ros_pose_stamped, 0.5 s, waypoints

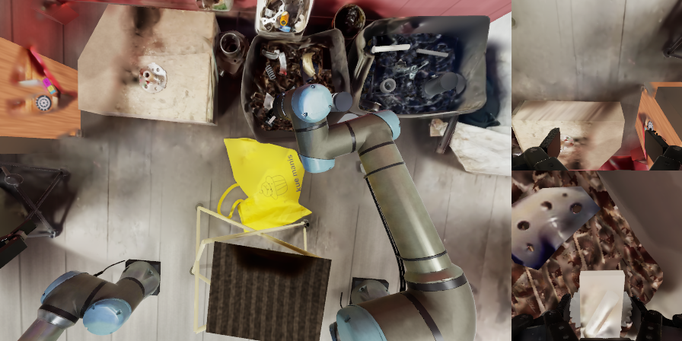R 711 -17 111, 14 21 -97, -83 56 0, 64. L 376 534 427, 45 1 -89, -1 100 1, 88. Camera 563 20 862, -10 1 -100, 7 -100 -2
right_pose: {position: {x: 0.7108, y: -0.0166, z: 0.1109}, orientation: {x: -0.463, y: 0.877, z: 0.061, w: 0.114}}
right_gripper: {position: 0.0642}
left_pose: {position: {x: 0.3756, y: 0.5341, z: 0.4270}, orientation: {x: -0.006, y: 0.972, z: 0.005, w: 0.233}}
left_gripper: {position: 0.0876}

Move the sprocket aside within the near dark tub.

right_pose: {position: {x: 0.7185, y: -0.0649, z: 0.1115}, orientation: {x: -0.281, y: 0.952, z: 0.034, w: 0.112}}
right_gripper: {position: 0.0244}
